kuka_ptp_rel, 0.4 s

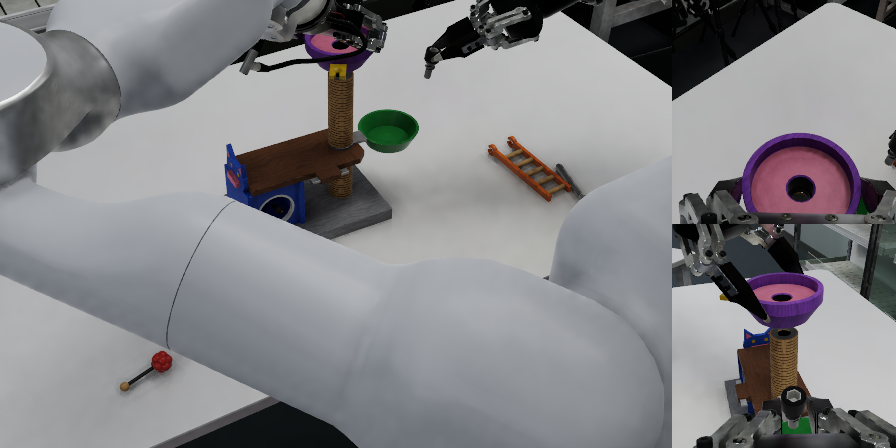R joints 53 31 -106 84 84 8 -48, 569 -161 204, 30 85 -44, 95 -33 1, 18. L joints -43 -54 71 -95 -108 38 -10, 604 -50 233, 46 -56 -69, -76 -65 1, 80. Camera -211 454 807, 64 -39 -66, -52 -85 0

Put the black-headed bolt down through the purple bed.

R: PTP_REL {A1 -0.72, A2 -0.35, A3 1.09, A4 -0.14, A5 -0.24, A6 -0.53, A7 -0.29}
R: GRIP(0.0)
L: PTP_REL {A1 -3.04, A2 -0.56, A3 4.31, A4 0.10, A5 -1.66, A6 -2.58, A7 1.23}
L: GRIP(38.2)
